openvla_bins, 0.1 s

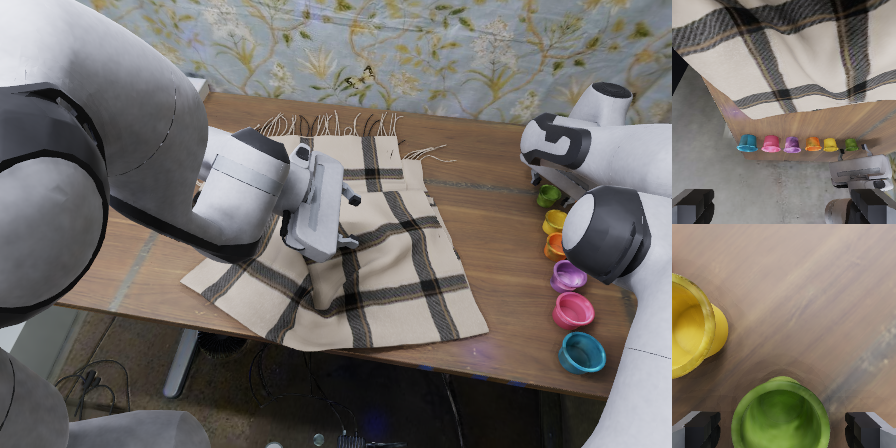R 510 -78 1022, 0 61 79, -59 -65 49, 71. L 30 -7 747, 84 37 38, 8 -79 60, 78. Camera 807, 0 -60 -80

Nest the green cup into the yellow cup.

128 128 128 128 128 128 230 128 128 128 128 128 128 254
